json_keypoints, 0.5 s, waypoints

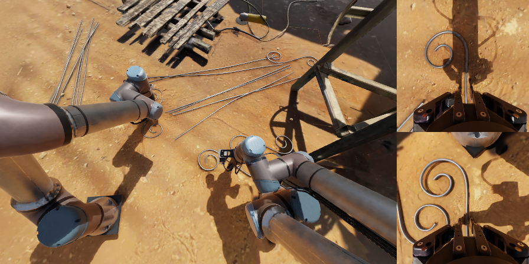R 206 -233 17, 0 0 -100, -74 67 0, 24. L 564 215 8, 0 0 -100, 53 85 0, 24. Camera 81 -12 788, 38 -6 -92, -7 -100 3
{"right": {"points": [206.1, -233.0, 137.4, 222.1, -247.8, 17.4, 189.6, -218.2, 17.4]}, "left": {"points": [564.0, 214.9, 128.0, 575.5, 233.6, 8.0, 552.1, 196.3, 8.1]}}

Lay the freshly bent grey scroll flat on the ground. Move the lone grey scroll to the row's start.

{"right": {"points": [206.1, -232.9, 134.6, 222.1, -247.8, 14.5, 189.6, -218.2, 14.6]}, "left": {"points": [564.3, 215.9, 124.3, 575.5, 234.4, 4.2, 552.3, 197.5, 4.3]}}
